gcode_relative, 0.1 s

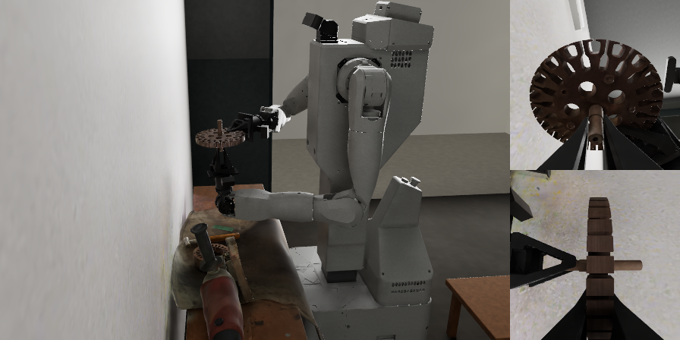R 450 77 429, 73 68 -4, 3 3 100, 17. L 483 121 386, 4 3 100, -99 -14 5, 17. Camera 547 1797 919, -10 -93 -34, -99 11 0

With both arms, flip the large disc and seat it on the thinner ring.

T1 G91 G1 X0.1 Y-0.3 Z0.9 A-0.1 B0.1 C0.0 S0.0
T2 G91 G1 X0.3 Y0.1 Z0.2 A0.2 B-0.2 C-0.2 S0.0
